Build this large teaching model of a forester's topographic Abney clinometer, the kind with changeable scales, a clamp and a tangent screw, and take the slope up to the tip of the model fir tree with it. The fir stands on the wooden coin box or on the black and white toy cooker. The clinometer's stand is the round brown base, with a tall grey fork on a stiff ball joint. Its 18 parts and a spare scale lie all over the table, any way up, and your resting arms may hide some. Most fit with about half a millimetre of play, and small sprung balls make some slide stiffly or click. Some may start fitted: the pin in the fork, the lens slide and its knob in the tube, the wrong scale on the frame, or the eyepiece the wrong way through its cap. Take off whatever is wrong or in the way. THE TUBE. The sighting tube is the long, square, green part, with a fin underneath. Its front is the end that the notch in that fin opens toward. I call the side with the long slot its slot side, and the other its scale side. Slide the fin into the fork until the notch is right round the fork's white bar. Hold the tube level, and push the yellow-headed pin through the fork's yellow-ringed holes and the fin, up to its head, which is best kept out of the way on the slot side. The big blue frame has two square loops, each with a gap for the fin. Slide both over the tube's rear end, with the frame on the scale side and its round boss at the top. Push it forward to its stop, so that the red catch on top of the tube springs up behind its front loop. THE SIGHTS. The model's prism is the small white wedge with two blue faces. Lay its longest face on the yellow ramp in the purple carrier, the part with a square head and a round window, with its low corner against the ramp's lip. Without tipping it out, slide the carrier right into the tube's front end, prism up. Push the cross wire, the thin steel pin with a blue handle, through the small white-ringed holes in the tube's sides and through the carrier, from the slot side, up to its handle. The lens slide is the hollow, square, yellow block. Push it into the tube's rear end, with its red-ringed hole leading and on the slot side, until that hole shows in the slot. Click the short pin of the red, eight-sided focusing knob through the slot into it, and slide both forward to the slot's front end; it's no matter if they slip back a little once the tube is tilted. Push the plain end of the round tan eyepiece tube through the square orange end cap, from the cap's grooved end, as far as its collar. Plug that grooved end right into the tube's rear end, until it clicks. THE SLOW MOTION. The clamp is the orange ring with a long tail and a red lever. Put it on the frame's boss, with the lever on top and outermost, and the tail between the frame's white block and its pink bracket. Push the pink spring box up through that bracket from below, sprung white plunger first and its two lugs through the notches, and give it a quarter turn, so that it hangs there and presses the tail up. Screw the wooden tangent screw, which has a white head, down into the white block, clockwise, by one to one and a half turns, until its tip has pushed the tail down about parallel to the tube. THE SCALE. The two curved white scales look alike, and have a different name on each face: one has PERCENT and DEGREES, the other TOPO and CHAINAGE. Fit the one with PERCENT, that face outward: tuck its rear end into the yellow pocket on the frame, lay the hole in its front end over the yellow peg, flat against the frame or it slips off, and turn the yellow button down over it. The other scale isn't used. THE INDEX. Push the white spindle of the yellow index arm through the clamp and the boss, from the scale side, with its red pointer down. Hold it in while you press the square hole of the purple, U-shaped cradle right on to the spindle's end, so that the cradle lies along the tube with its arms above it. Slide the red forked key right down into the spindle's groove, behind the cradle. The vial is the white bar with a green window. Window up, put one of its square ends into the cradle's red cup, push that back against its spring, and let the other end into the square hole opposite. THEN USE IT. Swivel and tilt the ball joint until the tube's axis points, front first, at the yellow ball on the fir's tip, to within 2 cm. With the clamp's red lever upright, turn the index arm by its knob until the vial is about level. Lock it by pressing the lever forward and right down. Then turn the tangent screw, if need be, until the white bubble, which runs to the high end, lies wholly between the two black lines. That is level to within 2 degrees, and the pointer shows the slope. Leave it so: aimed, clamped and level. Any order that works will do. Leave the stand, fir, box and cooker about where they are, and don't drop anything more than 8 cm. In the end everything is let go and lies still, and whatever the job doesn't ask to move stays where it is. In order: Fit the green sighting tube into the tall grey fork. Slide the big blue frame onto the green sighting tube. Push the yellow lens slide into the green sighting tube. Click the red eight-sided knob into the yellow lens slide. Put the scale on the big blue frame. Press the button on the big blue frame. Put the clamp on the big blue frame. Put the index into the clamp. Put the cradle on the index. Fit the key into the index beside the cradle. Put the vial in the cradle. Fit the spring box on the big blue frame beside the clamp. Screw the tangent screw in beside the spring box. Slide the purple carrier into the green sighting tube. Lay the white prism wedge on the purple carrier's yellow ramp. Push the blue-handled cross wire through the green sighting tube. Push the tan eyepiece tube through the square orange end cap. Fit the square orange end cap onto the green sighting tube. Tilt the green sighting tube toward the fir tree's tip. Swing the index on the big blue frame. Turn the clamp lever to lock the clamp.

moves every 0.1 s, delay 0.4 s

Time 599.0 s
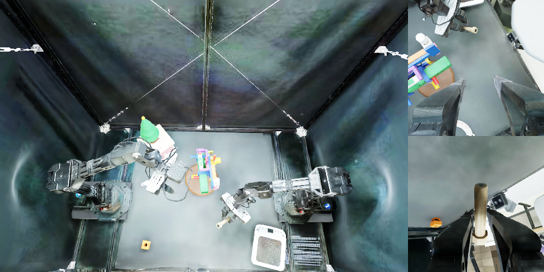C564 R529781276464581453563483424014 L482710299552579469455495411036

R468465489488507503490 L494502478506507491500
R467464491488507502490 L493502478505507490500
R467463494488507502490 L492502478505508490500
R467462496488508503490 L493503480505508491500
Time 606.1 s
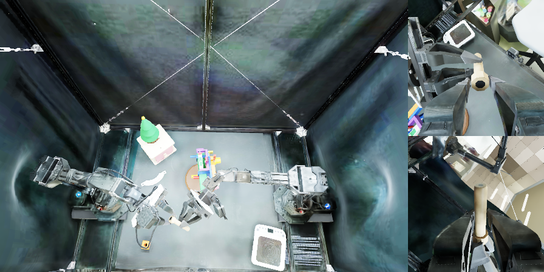C564 R484717268439529427536428441014 L479712274570562465438528426022

L500499500500500500480
hold
hold
hold
hold
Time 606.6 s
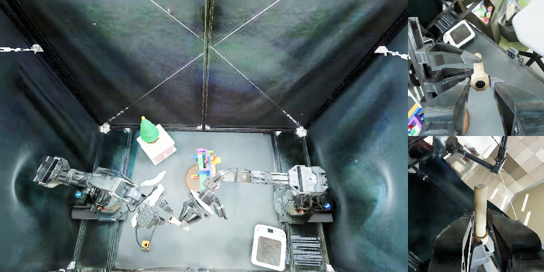C564 R484717268439529427536428441014 L479712274570562465438528427021

R500501500500501500514
R500501500500501500514
R501500500500500500511
R502500499
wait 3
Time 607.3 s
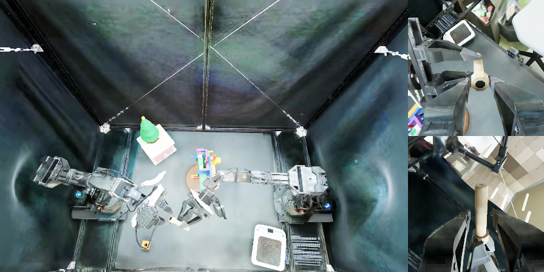C564 R484717268438529427536428441026 L479712274570562465438528427021

R507498505
R510496510
R512493514
R508493514
R506494511
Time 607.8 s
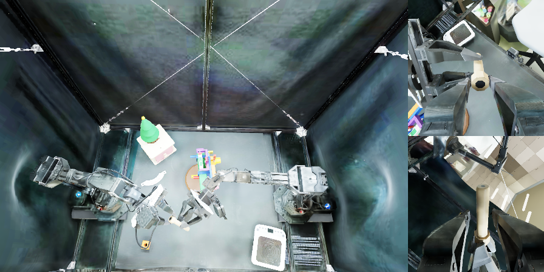C564 R484718268439529427536427441026 L479711274570562465438528427021

R505496508
R506496508
R506495509
R506496510
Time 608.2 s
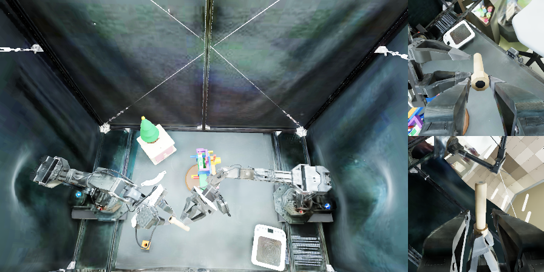C564 R487716271439529427536427441026 L479711274570562465438528427021

R505496509
R504496508
R502497506
R501499503
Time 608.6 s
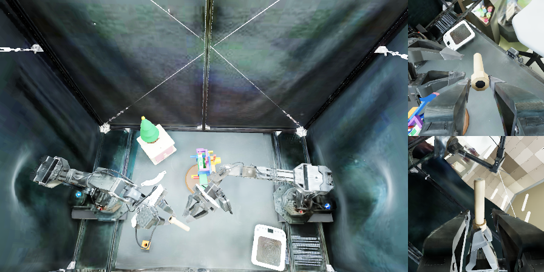C564 R490715273439529426536428441026 L479711274570562465438528427021

R500498503
R500499502
R500499502
R500499502
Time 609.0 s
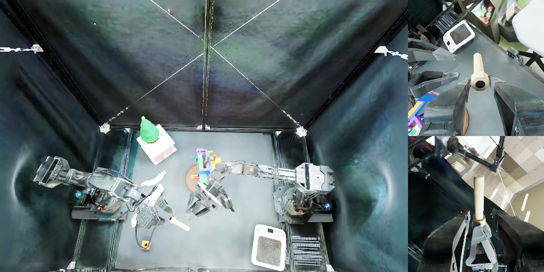C564 R490714275439529426536428441026 L479711274570562465438528427021

R500500502
hold
hold
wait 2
R492506511507503502500
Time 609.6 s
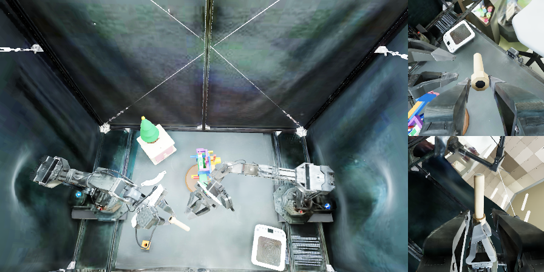C564 R491714275438529427536428441026 L479711274570562465438528427021

R485512520514506505500
R475517536523510508528
R468519546528512510528
R466520553532513510515
R466518556533512510500
R470512554532510510500
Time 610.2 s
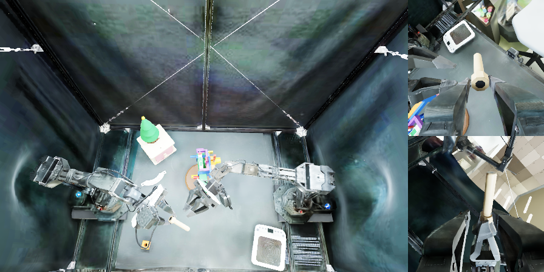C564 R487717281433535435536439430039 L479711274570562465438528427021

R472508552531509510500
R477516539532504505500
R481526527532500500500
R484540515535496494500
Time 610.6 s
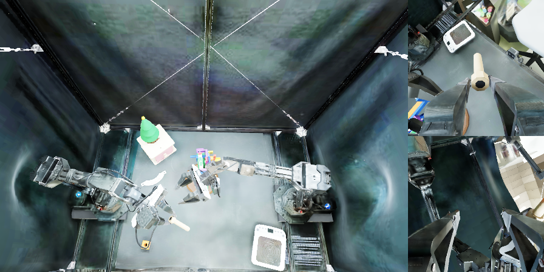C564 R477724299420545461531475408054 L479711274570562465438528427021

R486547506537492491500
R487546501538490490500
R487545503538489489500
R487539506539489490500
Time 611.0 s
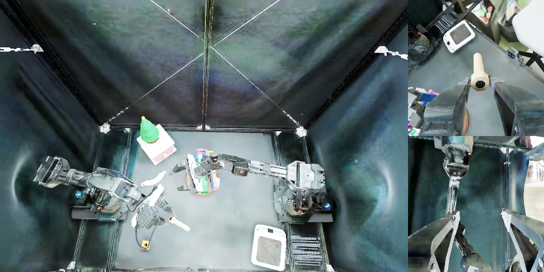C564 R471733311418555482528511405054 L479711274570562465438528427021

R487534508540489491500
R486528508540488492500
R485523507540488493500
R484517506540487493500
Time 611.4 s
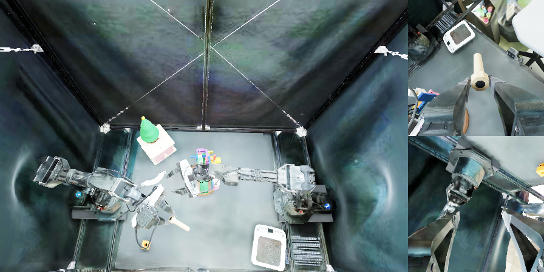C564 R468750313428569500542545421054 L479711274570562465438528427021

R482512504540487494500
R480506502541487495500
R479502499541486496500
R477496493541486497500
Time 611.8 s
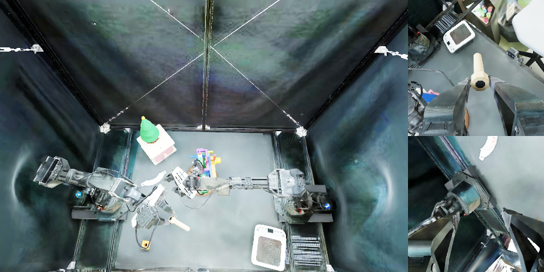C564 R465760317433571524557569454054 L479711274570562465438528427021

R475492489541485498500
R474488483541485499500
R474486478541485500500
R474482470541484501500
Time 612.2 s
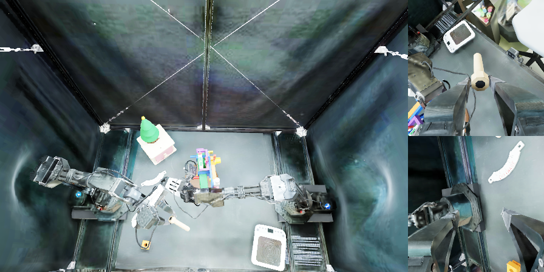C564 R459763318432559544565576497054 L479711274570562465438528427021

R473480465541484502500
R474478457540484503500
R476478450540483504500
R479487442537482504500
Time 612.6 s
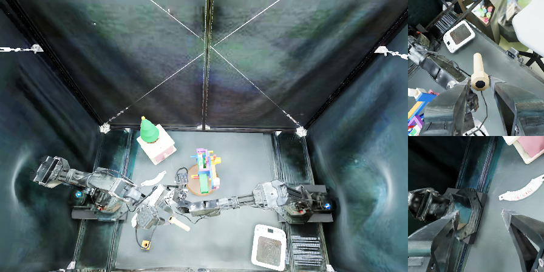C564 R452761313425537554562567541054 L479711274570562465438528427021

R481496435535482503500
R487515437526484499500
R492528442518485497500
R497538447512487494500
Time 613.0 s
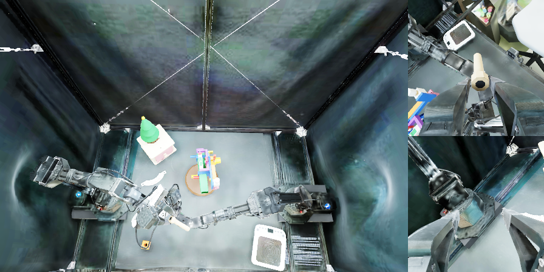C564 R444757299414511549549541577054 L479711274570562465438528427021

R500543451509488493500
R504548454508489492500
R506552453508488491500
R509552455507488491500
